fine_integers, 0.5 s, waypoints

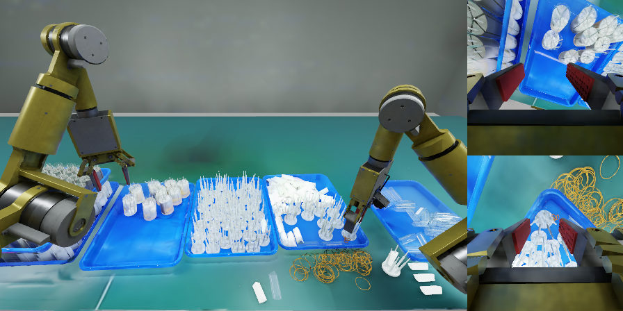R 487 -335 57, 0 0 -100, -65 76 0, 46. L 533 330 158, 1 0 -100, 38 -93 0, 64. Base. Camera 54 0 543, 85 0 -52, 0 -100 0
48703,-33497,5746,10872,-29462,33,4566,53303,32975,15830,-30829,-6032,-104,6450,0,0,0

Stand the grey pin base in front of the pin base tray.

48806,-33618,4933,10977,-29442,37,2528,53300,32956,15831,-30845,-6021,-139,6660,0,-1,-6
